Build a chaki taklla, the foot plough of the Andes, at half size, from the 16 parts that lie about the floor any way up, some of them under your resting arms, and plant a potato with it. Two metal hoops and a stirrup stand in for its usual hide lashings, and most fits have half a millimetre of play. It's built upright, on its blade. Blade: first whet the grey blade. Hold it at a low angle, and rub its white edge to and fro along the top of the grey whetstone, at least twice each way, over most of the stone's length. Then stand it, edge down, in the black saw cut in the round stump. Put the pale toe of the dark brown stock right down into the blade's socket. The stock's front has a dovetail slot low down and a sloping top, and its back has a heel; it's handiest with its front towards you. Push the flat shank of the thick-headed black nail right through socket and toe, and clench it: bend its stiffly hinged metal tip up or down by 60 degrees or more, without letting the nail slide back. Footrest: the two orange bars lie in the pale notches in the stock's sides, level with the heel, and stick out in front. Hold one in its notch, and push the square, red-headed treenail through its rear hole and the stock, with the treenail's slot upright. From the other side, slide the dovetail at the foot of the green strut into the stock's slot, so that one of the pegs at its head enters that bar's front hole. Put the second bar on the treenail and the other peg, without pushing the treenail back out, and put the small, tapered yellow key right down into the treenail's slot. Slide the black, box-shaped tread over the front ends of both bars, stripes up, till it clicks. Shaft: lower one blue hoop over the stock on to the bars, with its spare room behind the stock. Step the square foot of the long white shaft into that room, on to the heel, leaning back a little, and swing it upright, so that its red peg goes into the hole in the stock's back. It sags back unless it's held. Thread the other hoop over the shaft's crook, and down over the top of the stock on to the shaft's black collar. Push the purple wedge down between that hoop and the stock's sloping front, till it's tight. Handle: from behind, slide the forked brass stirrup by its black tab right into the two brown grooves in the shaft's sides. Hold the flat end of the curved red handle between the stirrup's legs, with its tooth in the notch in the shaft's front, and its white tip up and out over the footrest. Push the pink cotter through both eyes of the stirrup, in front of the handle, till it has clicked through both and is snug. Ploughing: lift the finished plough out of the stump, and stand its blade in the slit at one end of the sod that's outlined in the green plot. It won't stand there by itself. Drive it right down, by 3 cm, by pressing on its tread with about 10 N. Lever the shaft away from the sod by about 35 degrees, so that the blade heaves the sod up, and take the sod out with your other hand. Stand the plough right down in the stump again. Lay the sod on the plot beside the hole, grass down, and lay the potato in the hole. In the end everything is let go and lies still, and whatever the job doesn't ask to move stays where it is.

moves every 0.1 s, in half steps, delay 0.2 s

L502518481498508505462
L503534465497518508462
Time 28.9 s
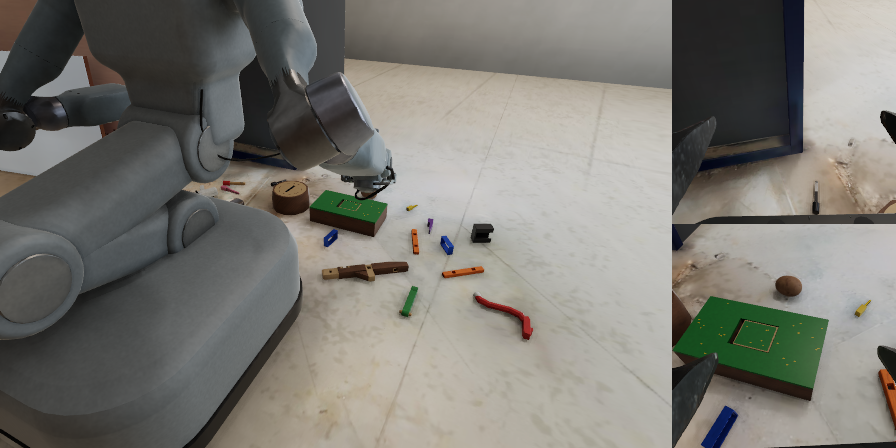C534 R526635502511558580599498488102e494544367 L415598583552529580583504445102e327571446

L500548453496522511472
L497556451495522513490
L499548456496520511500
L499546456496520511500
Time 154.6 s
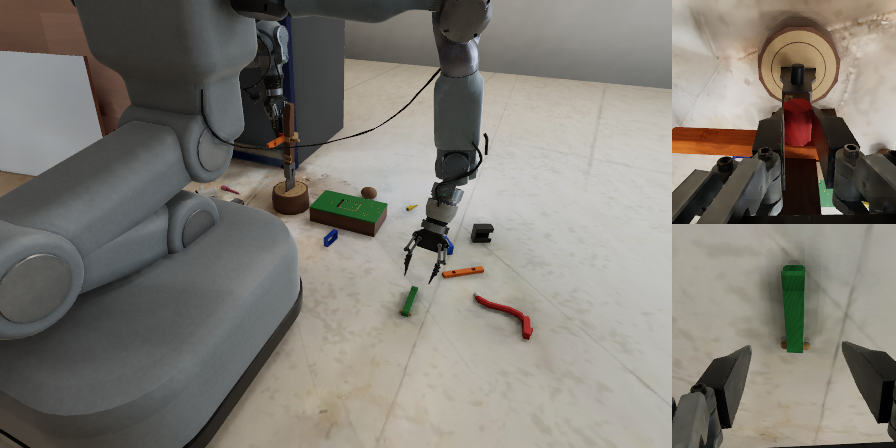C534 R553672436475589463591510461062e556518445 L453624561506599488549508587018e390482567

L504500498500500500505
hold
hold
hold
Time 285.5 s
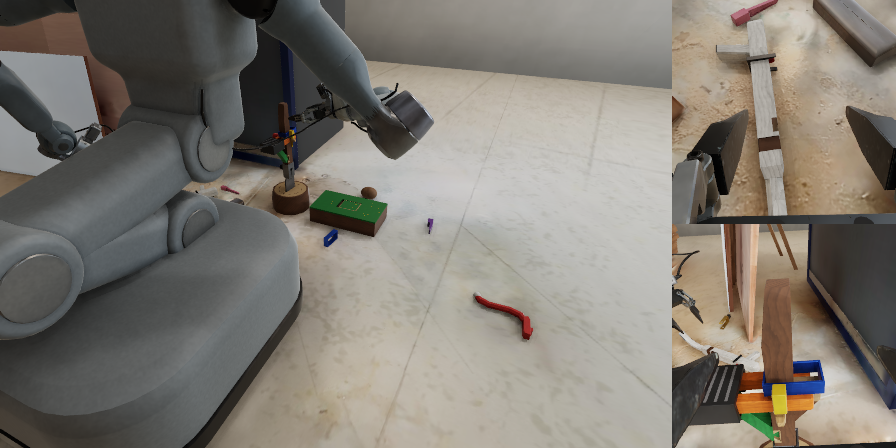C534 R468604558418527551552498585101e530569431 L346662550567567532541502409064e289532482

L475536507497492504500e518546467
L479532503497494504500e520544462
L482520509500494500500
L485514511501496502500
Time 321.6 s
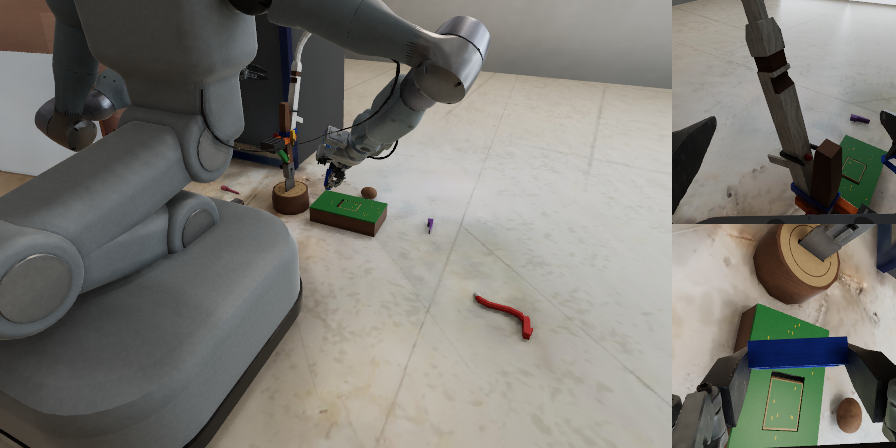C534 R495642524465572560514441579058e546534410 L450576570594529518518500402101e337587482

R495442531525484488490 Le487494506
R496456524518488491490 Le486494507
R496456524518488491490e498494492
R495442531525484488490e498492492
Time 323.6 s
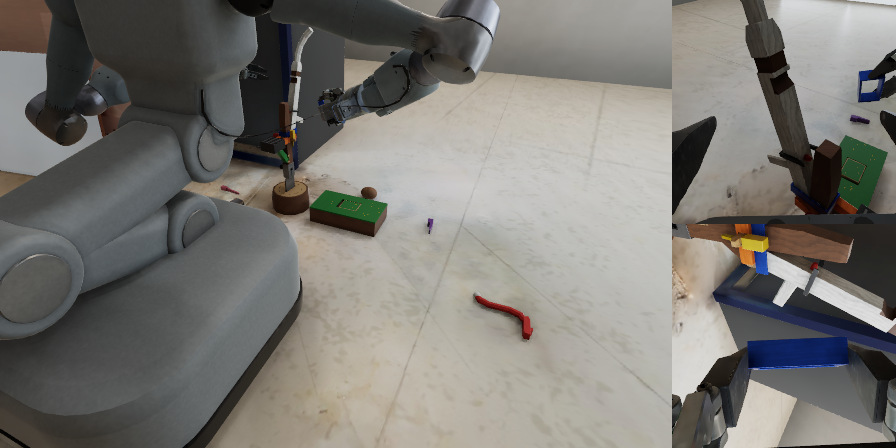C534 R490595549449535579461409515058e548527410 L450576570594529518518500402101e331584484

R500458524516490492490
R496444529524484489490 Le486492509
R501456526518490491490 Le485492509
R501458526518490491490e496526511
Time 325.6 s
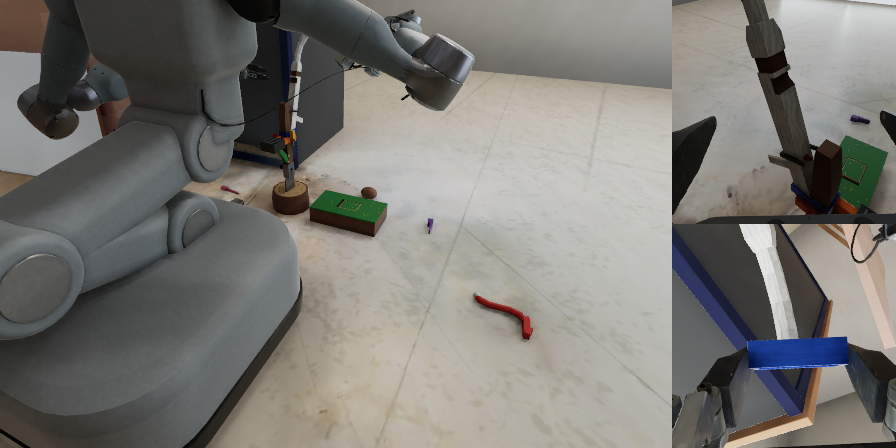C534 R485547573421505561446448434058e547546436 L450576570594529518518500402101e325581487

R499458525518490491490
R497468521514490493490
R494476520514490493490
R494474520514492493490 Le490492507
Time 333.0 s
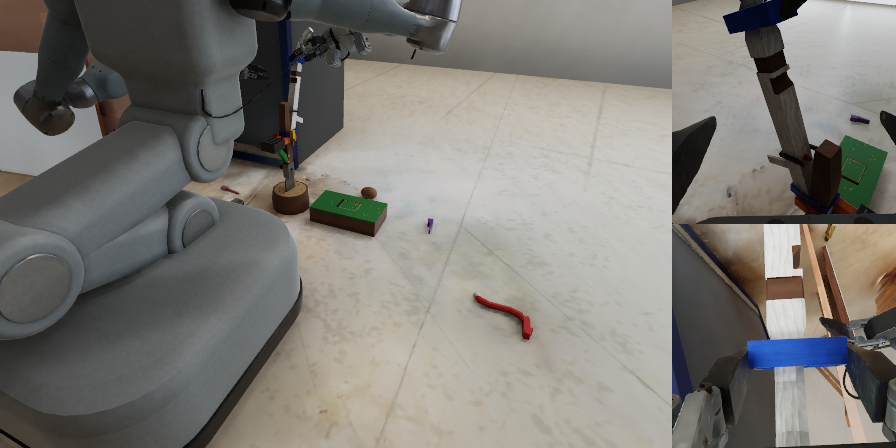C534 R466567579418551527453468418058e550528469 L450576570594529518518500402101e323579488

R498512492
R498510492e505482497
R499510494e505478497
R501512493
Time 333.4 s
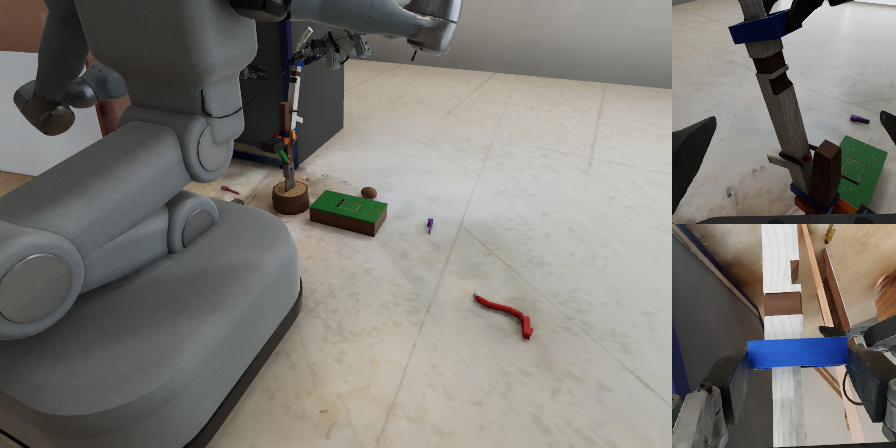C534 R465570578418550527453468418058e550528469 L450576570594529518518500402101e323579488

R499510494
R497508495
R498510492502500499490
R498512490e505488496
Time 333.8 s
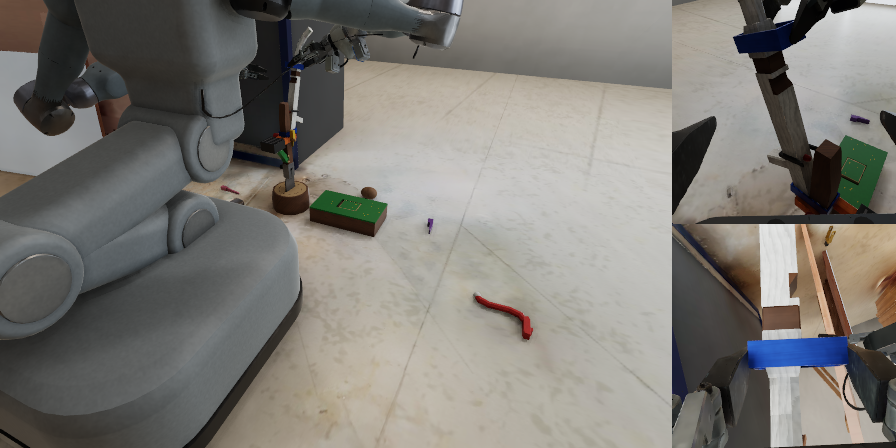C534 R465571577418551528453468418058e551526468 L450576570594529518518500402101e323579488

R498514490e505486496
R498512490501498497490
R498510492
R497504495
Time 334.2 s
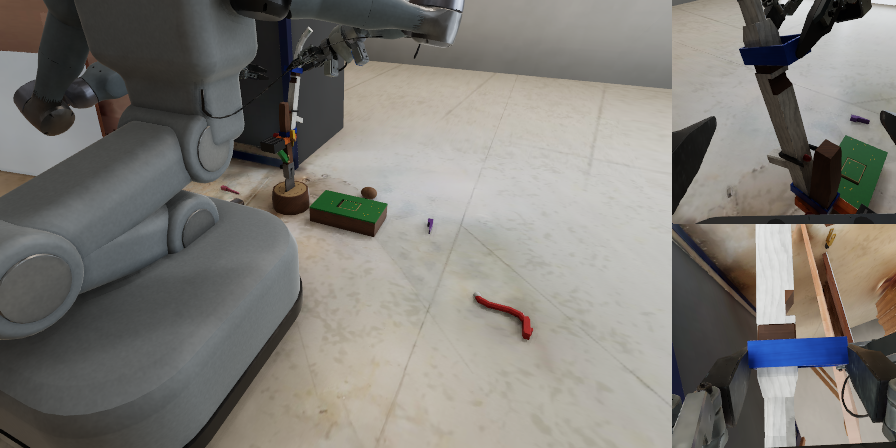C534 R464574575418551528453469417058e551525467 L450576570594529518518500402101e323579488

R499506494
R498510490502500499490
R498514490
R497510493
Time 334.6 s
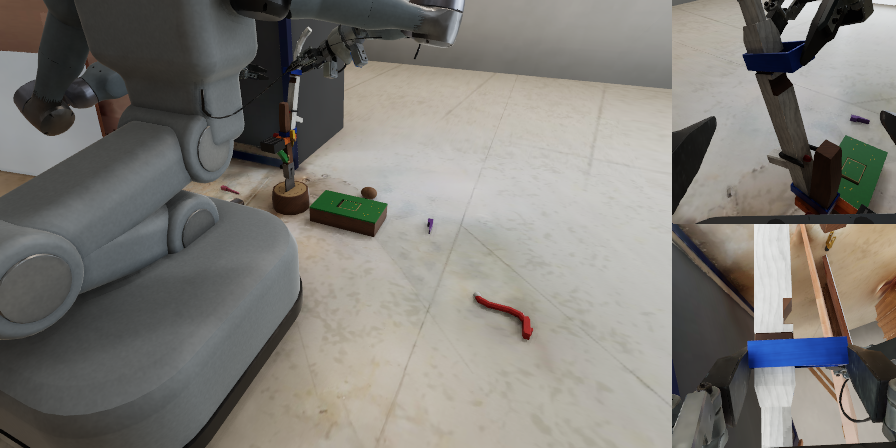C534 R463575574419551528453470417058e551525467 L450576570594529518518500402101e323579488

R497508493502500499490
R496510491504500498490e504490494
R497512488e504490494
R498506492501498497490
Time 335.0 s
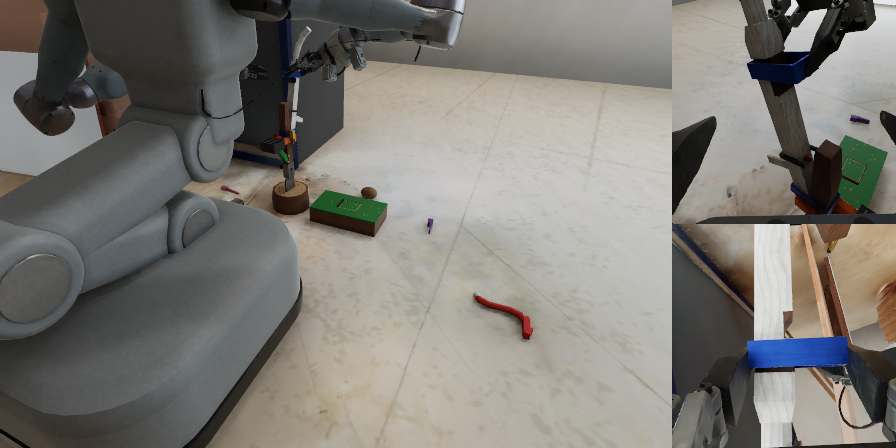C534 R462578573419551529452472417058e552525466 L450576570594529518518500402101e323579488

R499504494
R497506493504500498490
R496512491
R496510491
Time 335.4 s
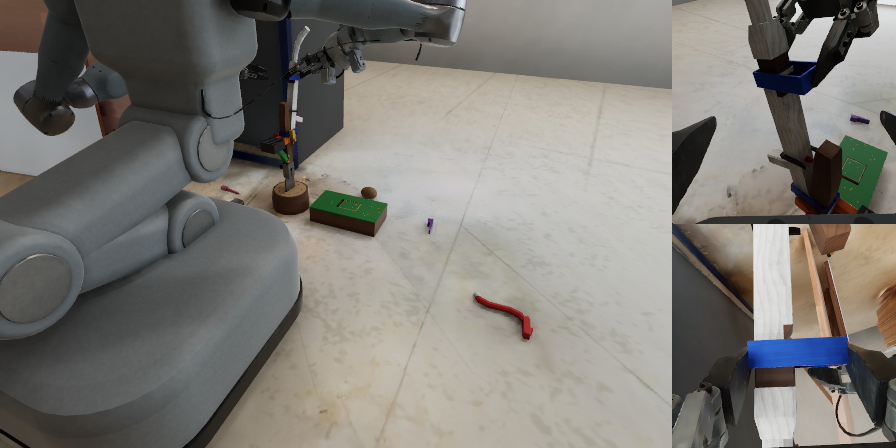C534 R462579572420552529453474416058e552524465 L450576570594529518518500402101e323579488

R498508492504500498490
R498510492
R495512489503498496490
R497508493
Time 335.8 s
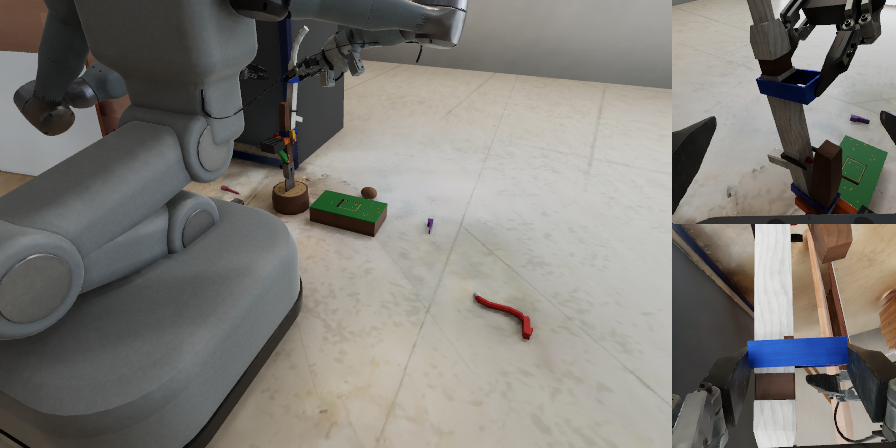C534 R461581571420552531452476415058e552525464 L450576570594529518518500402101e323579488

R497506493502500499490
R497510493504500498490
R495512489504500498490
R495512489504500498490
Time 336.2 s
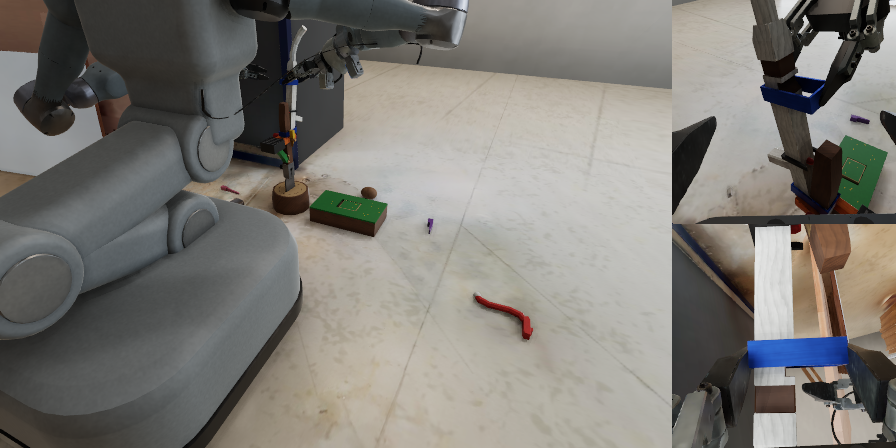C534 R460583570421553531452479415058e552525462 L450576570594529518518500402101e323579488

R496512486505500497490
R495510489
R493510490504500498490
R493510490505500496490
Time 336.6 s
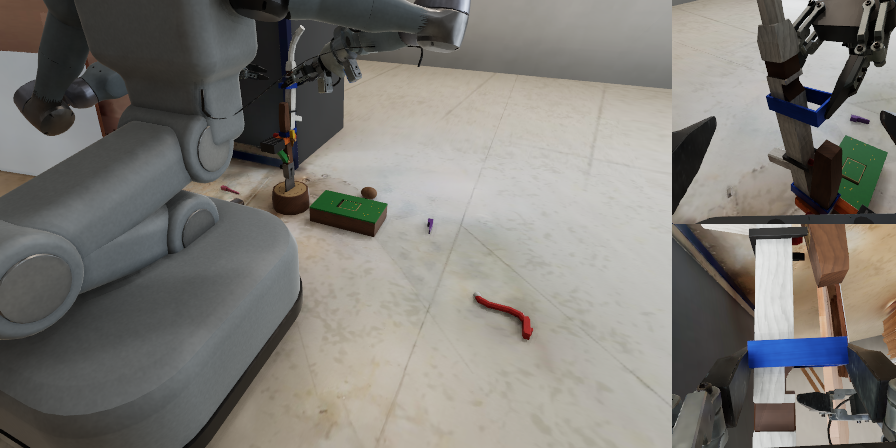C534 R460585568422553533452483414058e553526461 L450576570594529518518500402101e323579488

R494510487505498496490
R494506487507498497490
R497508488507500497490
R493508486505500497490
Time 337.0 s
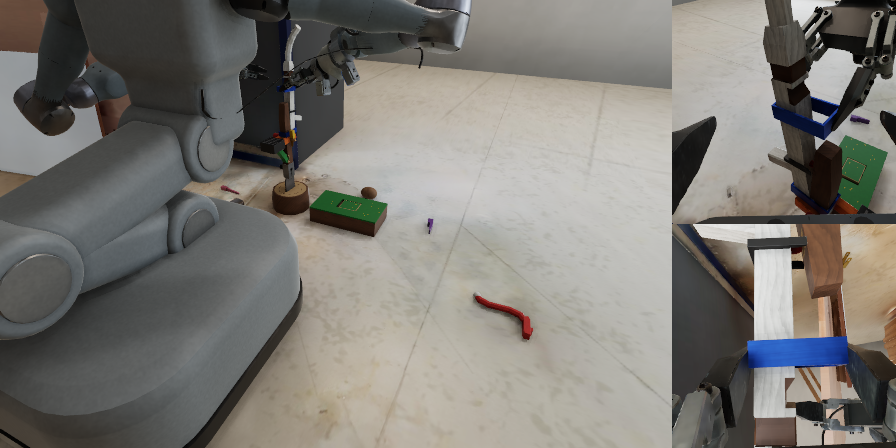C534 R458586567423554535452487413058e553526459 L450576570594529518518500402101e323579488

R492506488505500497490
R494506487505500497490
R494506487505498496490
R494506487505498496490
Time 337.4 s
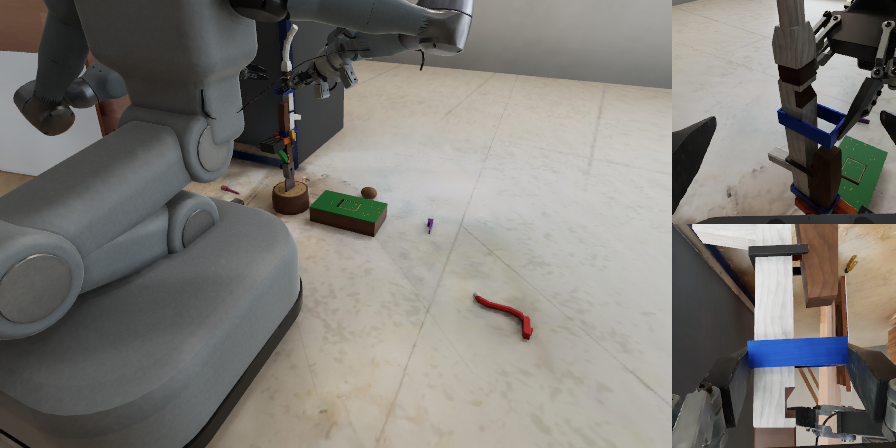C534 R457588565425554538451493413058e553526457 L450576570594529518518500402101e323579488

R495504489505500497490
R495504489505500497490
R496504491
R497500495
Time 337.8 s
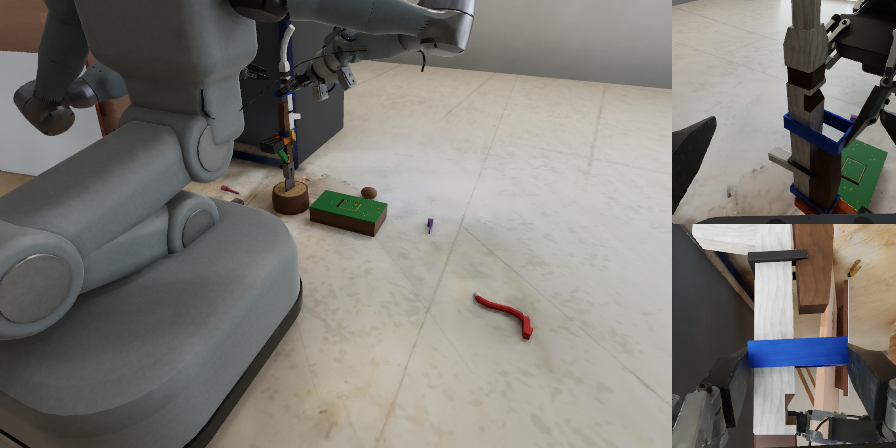C534 R457589564426554540451498413058e554526455 L450576570594529518518500402101e323579488

hold
hold
hold
hold
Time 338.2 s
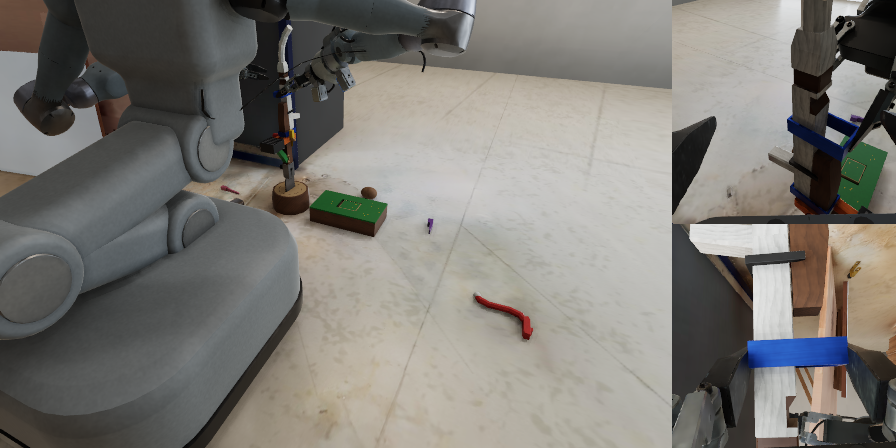C534 R456589563426554540452499413058e554526454 L450576570594529518518500402101e323579488

R500506500
R502512499500498500490
R501512497
R500514500499498498490
R497514499499496498490
R499512498
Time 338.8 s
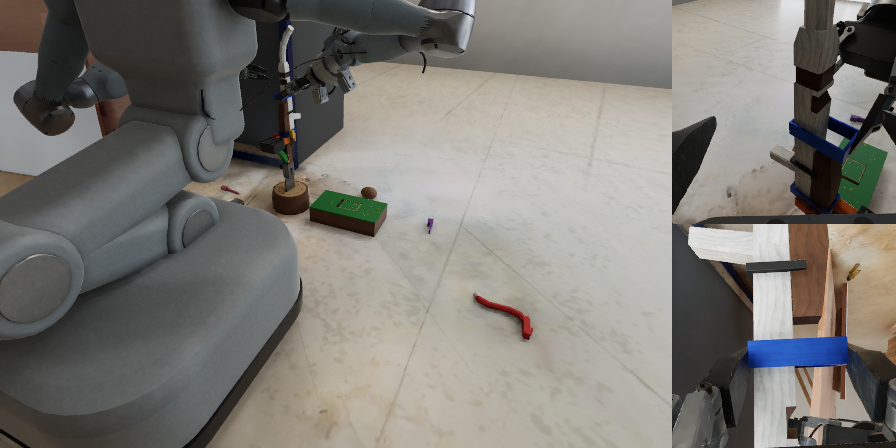C534 R457591563426555540452499412058e554527454 L450576570594529518518500402101e323579488

R500514500
R500516500500498500490
R497514499
R500510500
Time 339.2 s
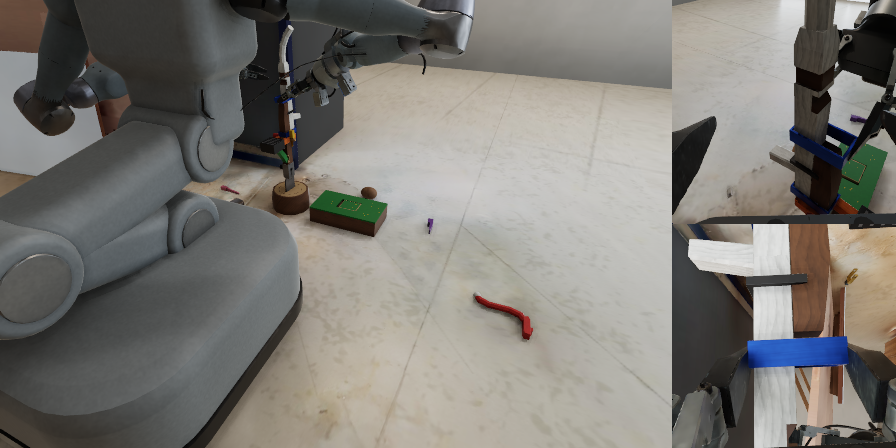C534 R457593562426555539454499411058e553527455 L450576570594529518518500402101e323579488

R498508501
R498508501
R497512499
R500514500
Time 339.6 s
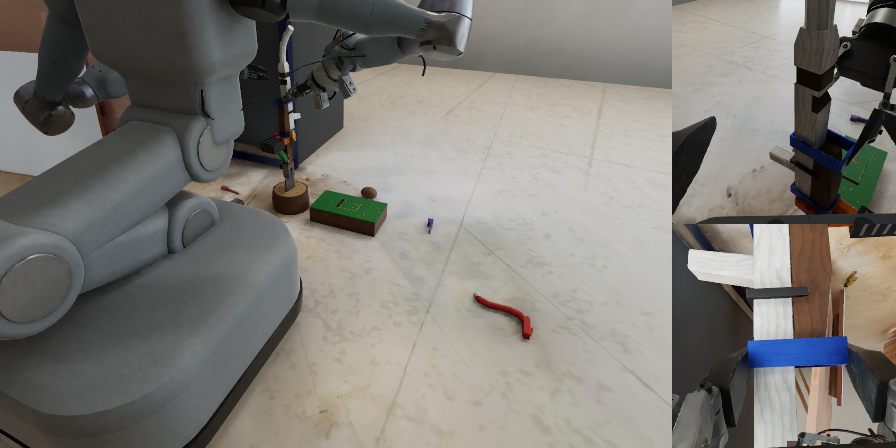C534 R457595562426555538454499411058e553528456 L450576570594529518518500402101e323579488

R500512500
R498510501
R498512501
R498514501
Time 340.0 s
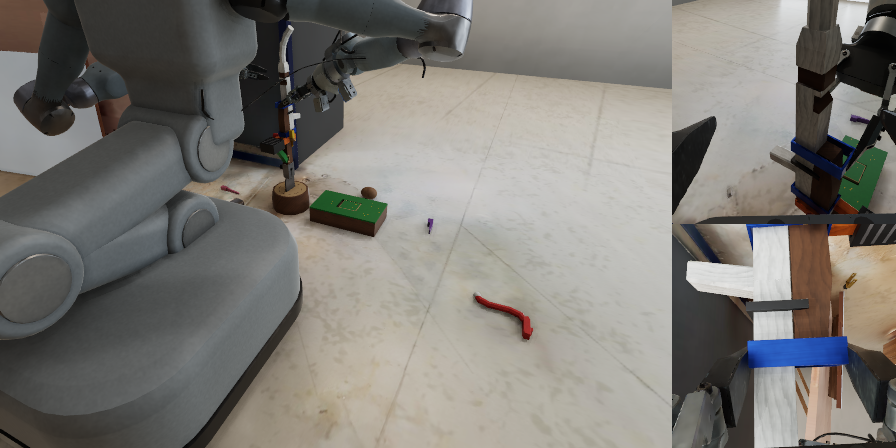C534 R457597562426555538454499411058e553529456 L450576570594529518518500402101e323579488

R500516500
R500516500
R500512500
R499512503
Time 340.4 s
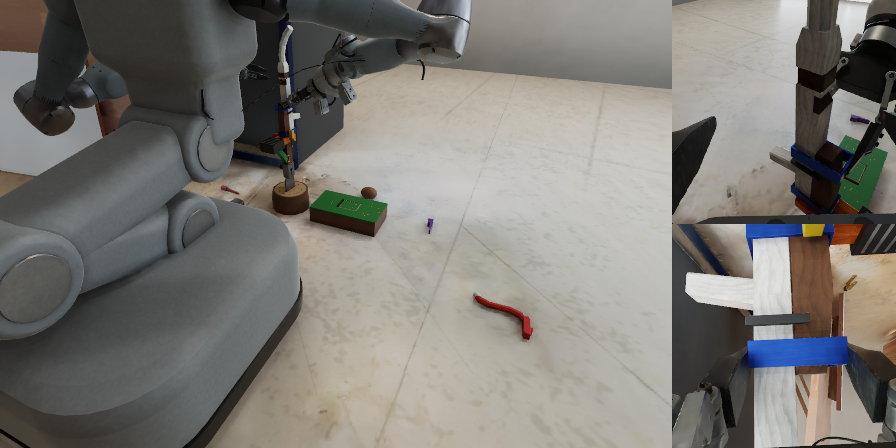C534 R457600562426555538454499411058e553530456 L450576570594529518518500402101e323579488

R499514503
R500512500
R500506500
R500506500
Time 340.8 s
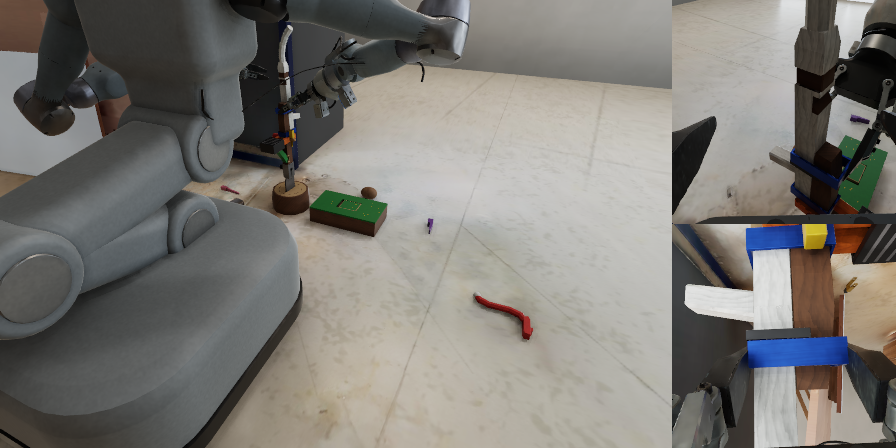C534 R457601562426555538454499411058e552530456 L450576570594529518518500402101e323579488

R500506500
R500506500
R501504497
R500500500
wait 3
R500500500500500500524
R500500500500500500524
R500500500500500500521
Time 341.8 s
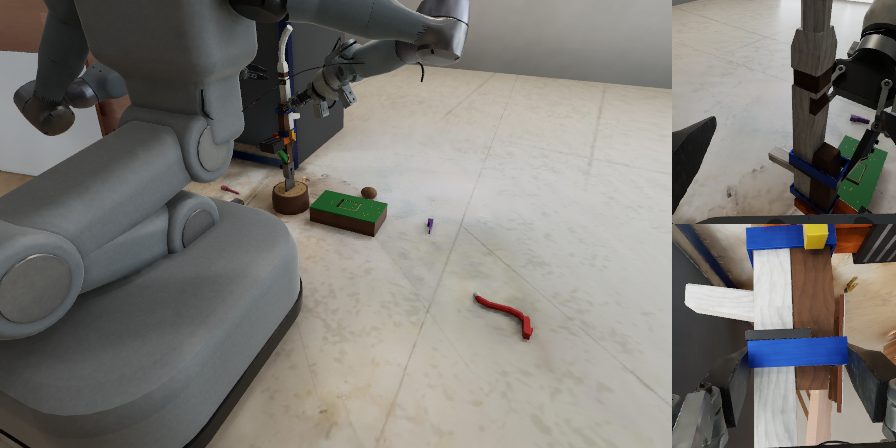C534 R457602563426555538454499411059e552530457 L450576570594529518518500402101e323579488

R500498500501500502507
hold
hold
R501496502
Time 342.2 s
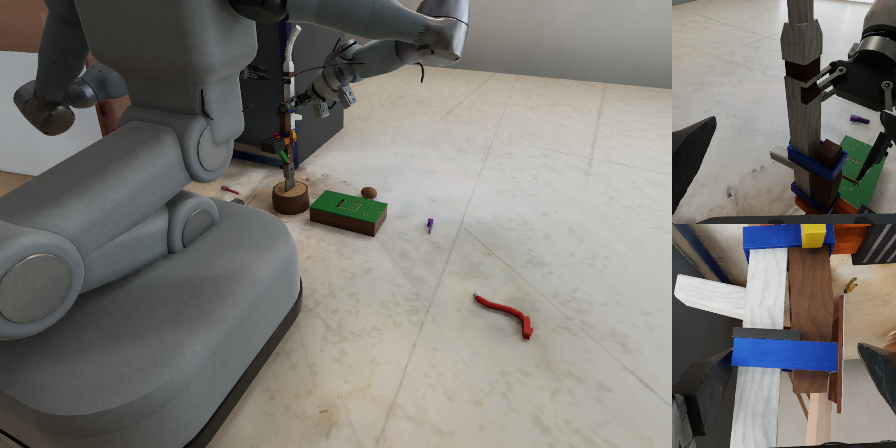C534 R457602562426555538454499411081e552531457 L450576570594529518518500402101e323579488

R501496502
R516484492
R533474485
R551474481499504498482
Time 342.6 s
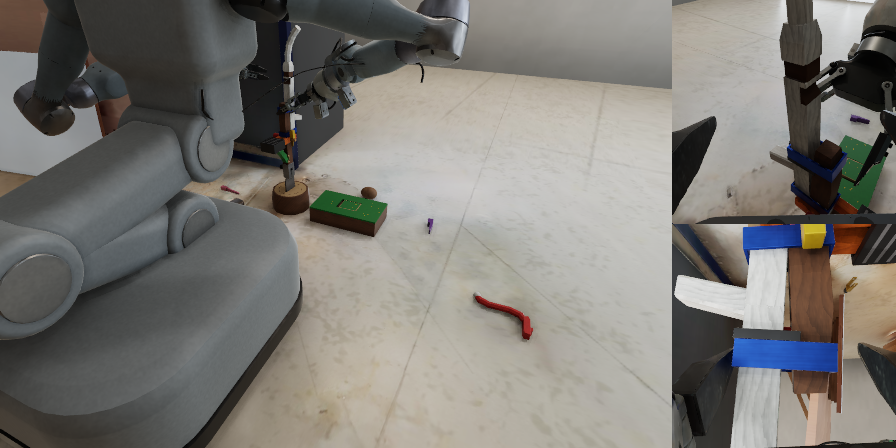C534 R457602562425555538454499411081e552530456 L450576570594529518518500402101e323579488

R560480476496508497481
R544490481497506499487
R541510487496510497500
R547526487492516497500
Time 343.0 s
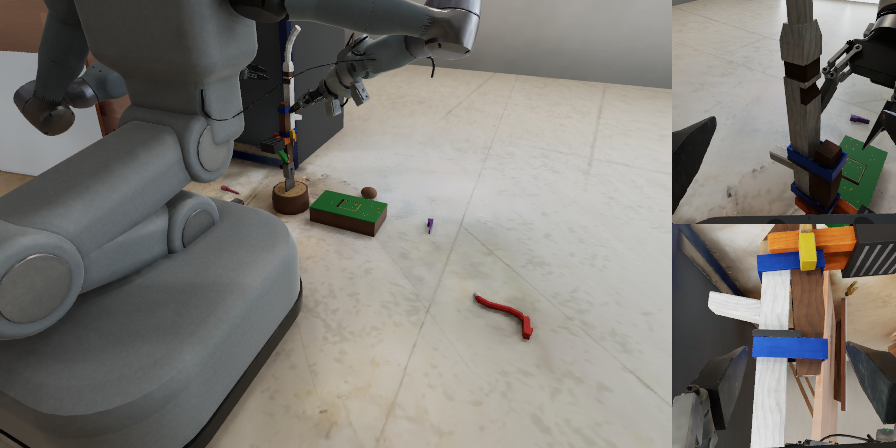C534 R467599557427556539451498413065e554526448 L450576570594529518518500402101e323579488

R558538482489518496500
R555540481488518494500
R559540483488518494500
R558540482489518496500
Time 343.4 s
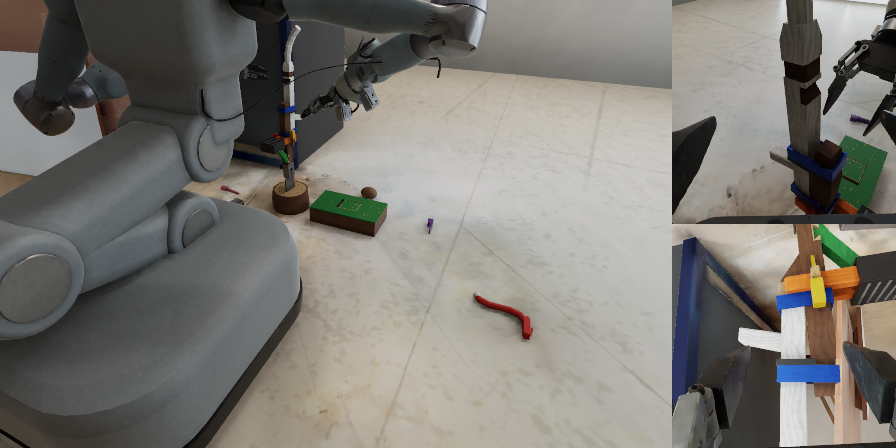C534 R478604555433560544442494419063e555524442 L450576570594529518518500402101e323579488

R560542483489520496500e497504470
R560542483488520494500e497504470
R559538485491518495500
R559536485491518495500
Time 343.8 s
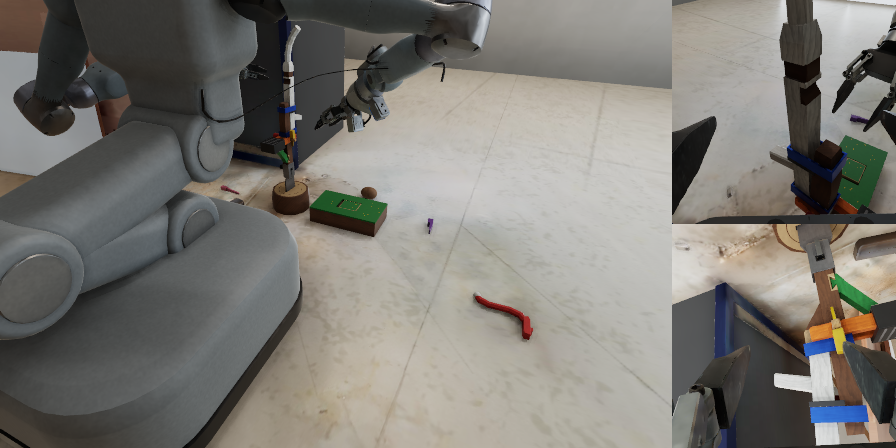C534 R489613551441566547432490428063e555524436 L450576570594529518518500402101e323579488

R563540484488520494500
R560540483489520496500
R560540483489518496500
R561542480488518494500
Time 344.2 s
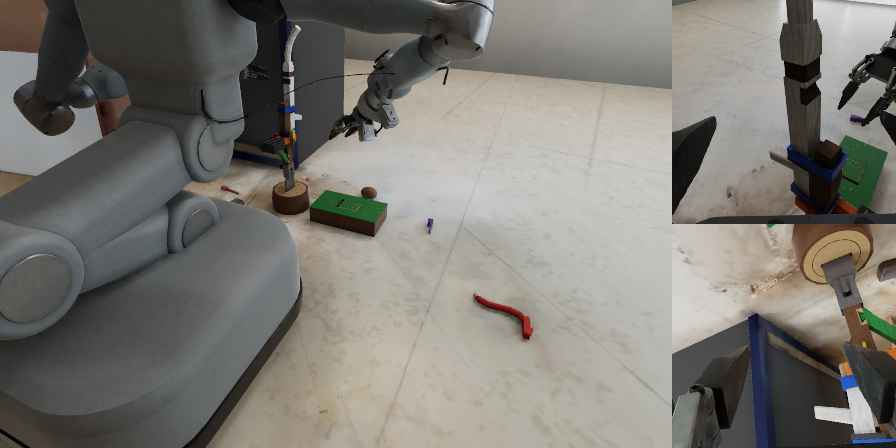C534 R501620549450571549422488438063e554523432 L450576570594529518518500402101e323579488

R560540483490518494500
R559542481488518494500
R562542482489520496500
R562540482489520496500
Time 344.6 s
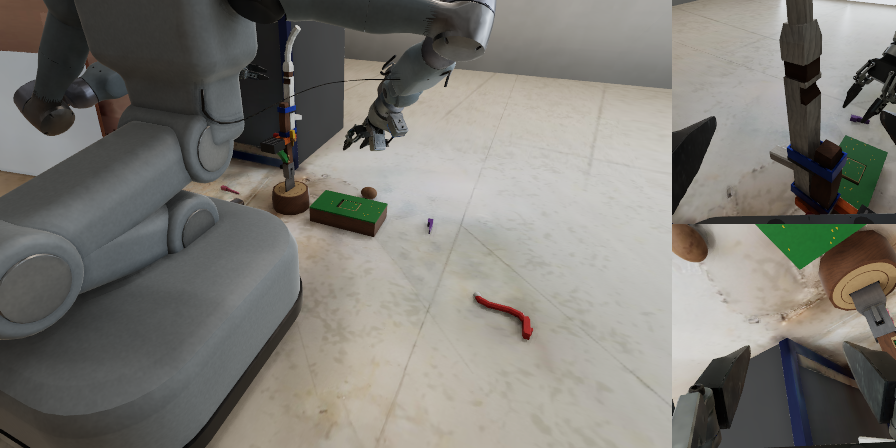C534 R513628545459576550415486450063e554523431 L450576570594529518518500402101e323579488

R563542479488520494500
R564542481488518494500
R559542481488518494500
R559540483490518494500e496518497
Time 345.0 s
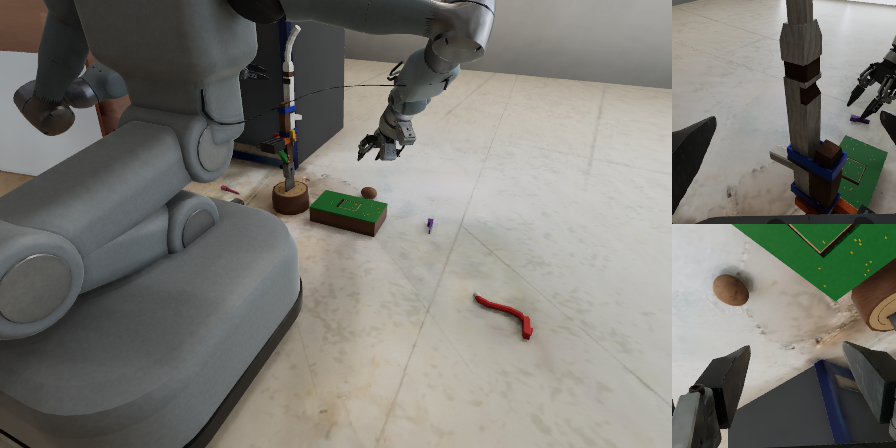C534 R526637542468581549408486463063e554524430 L450576570594529518518500402101e323579488

R556540482489518496500e495520498
R559538485489520496500
R560538487491520495500
R559540485491518495500
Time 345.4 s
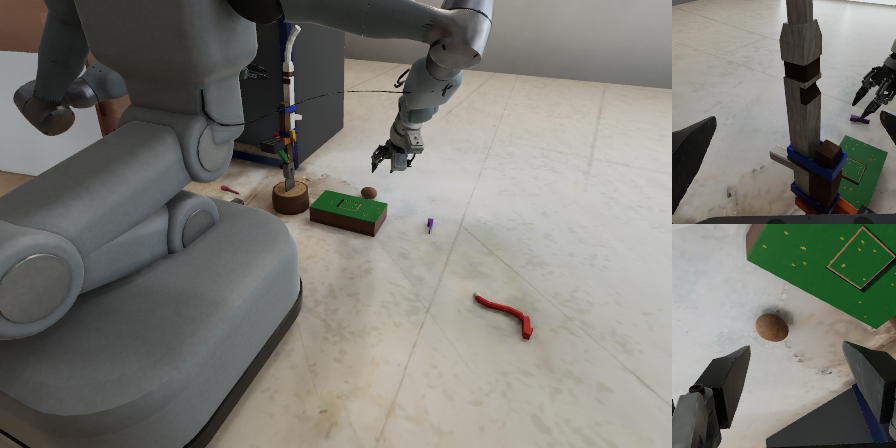C534 R539646538478587545403487479063e553527430 L450576570594529518518500402101e323579488

R561540484488518494500
R561538484488518494500
R559538485491518495500
R561538484491518495500
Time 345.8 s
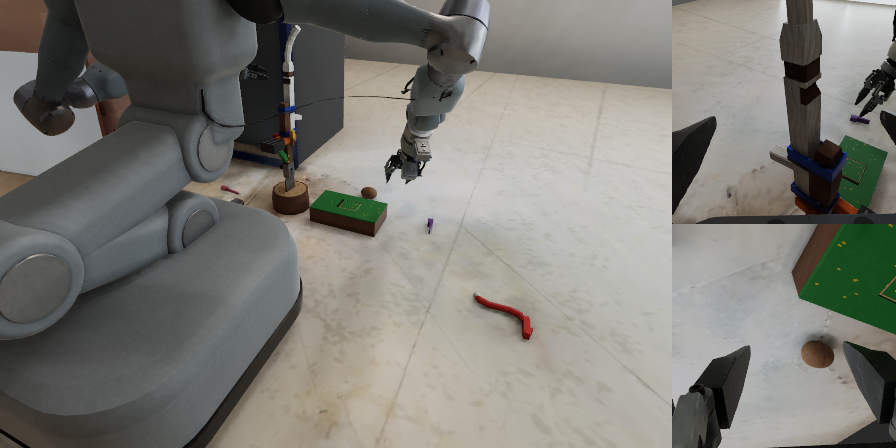C534 R550654535486590541401488491063e553529432 L450576570594529518518500402101e323579488

R561540484488518494500
R562538486488520494500
R560538487491520495500
R538522491494510496500
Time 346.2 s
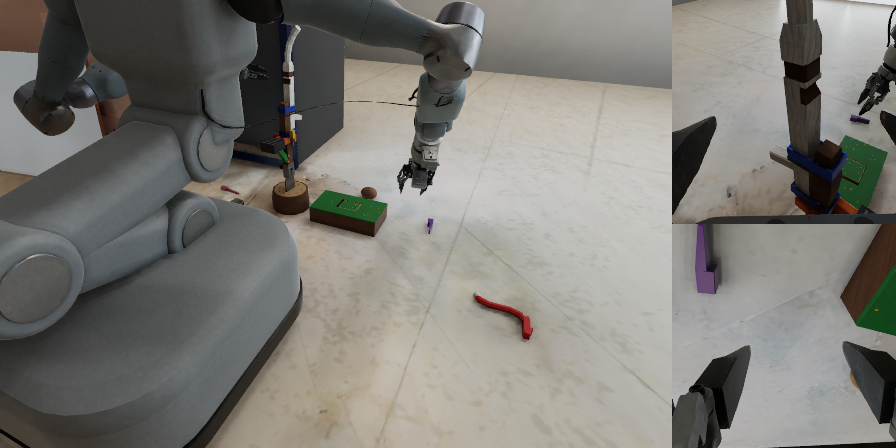C534 R562662531494593535400491505063e552533435 L450576570594529518518500402101e323579488

R531518492495508498500
R532520494495510498500
R534522493494512496500
R531518494496510495500
